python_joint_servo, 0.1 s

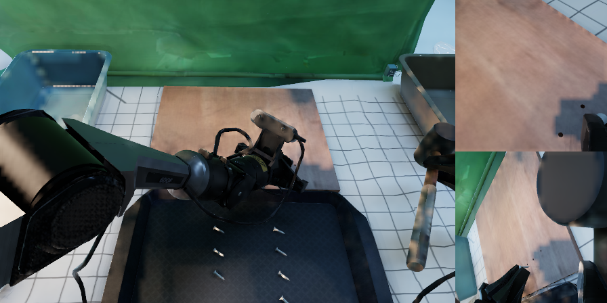R joints -34 92 -35 85 54 -57, 339 -317 123, 69 48 -53, -30 -48 -82, 19. L joints -43 124 -71 -1 -17 -1, 411 -85 51, 62 -57 -53, -66 -75 3, 6. Camera 0 47 531, 67 -3 -74, -1 -100 3
right.servo_j([-0.600, 1.597, -0.612, 1.483, 0.945, -1.000])
right.gripper.move(0.019)
left.servo_j([-0.759, 2.167, -1.235, -0.020, -0.302, -0.020])
left.gripper.move(0.006)

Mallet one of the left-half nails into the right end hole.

right.gripper.move(0.000)
left.servo_j([-0.763, 2.209, -1.300, -0.033, -0.277, -0.009])
left.gripper.move(0.001)
